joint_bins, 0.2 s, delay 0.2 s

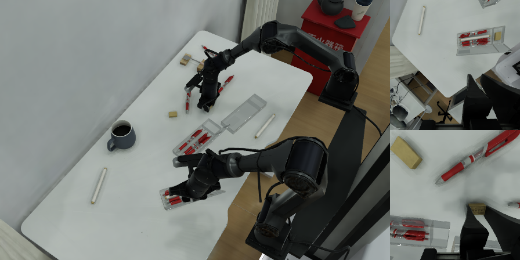R joints 21 153 -101 -2 43 26, 428 -135 13, 0 0 -100, -6 -100 0, 32. L joints 9 76 -30 2 31 52, 234 338 218, 25 3 -97, -70 -68 -21, 23. Camera -26 742 1232, 30 -50 -82, -86 -51 0

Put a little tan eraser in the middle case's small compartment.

131 126 127 130 133 100 55 128 128 128 128 128 128 61
